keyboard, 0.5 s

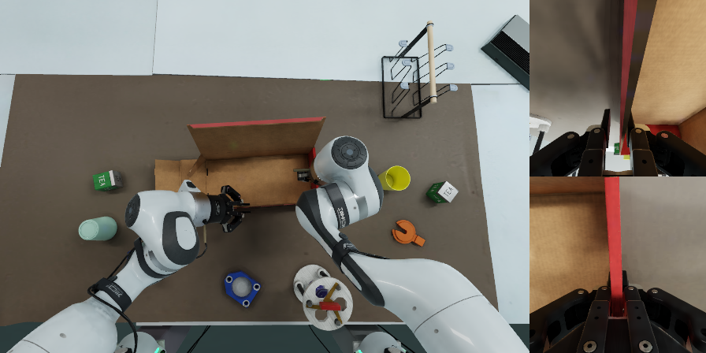R 179 843 117, 0 100 0, 100 0 3, 10. L -38 821 22, 64 77 3, -6 1 100, 20. Camera 882, 2 99 15, 100 -2 0

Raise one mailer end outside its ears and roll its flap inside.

R> x9 L> r30 i1 x1
